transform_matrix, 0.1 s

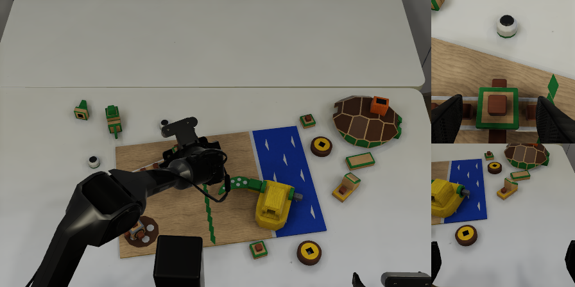R 102 -305 221, 85 5 -52, 6 -100 0, 100. L 458 88 53, 62 35 -71, 49 -87 0, 58. Camera -239 -34 1082, 58 3 -82, 6 -100 0
right matrix: 0.523 0.063 0.850 0.102 0.036 -0.998 0.052 -0.305 0.852 0.003 -0.524 0.221; gripper: 0.100
left matrix: 0.618 0.487 0.617 0.458 0.342 -0.873 0.346 0.088 0.707 -0.003 -0.707 0.053; gripper: 0.058

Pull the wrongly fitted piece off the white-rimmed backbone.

left matrix: 0.613 0.486 0.623 0.464 0.346 -0.874 0.342 0.089 0.711 0.006 -0.703 0.049
